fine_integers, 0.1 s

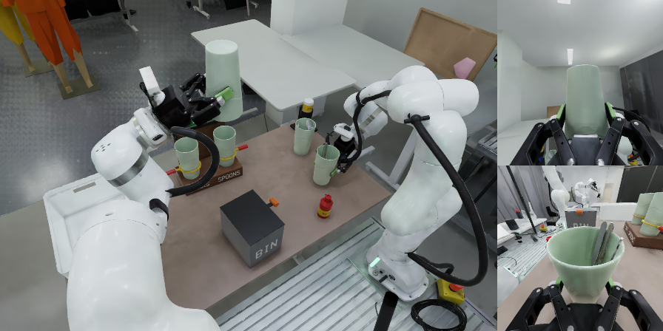R 373 -380 80, -16 93 -32, 99 17 0, 77. L 361 49 623, -19 -88 44, -98 22 0, 79. Camera -182 337 982, 59 -38 -72, -54 -84 1
37326,-37990,8027,-12934,-15345,-9280,7723,36073,4939,62285,7508,-9320,11977,7882

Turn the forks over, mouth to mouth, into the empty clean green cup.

37389,-37892,7516,-12881,-15273,-9345,3698,36058,4951,62278,7510,-9322,11974,3868
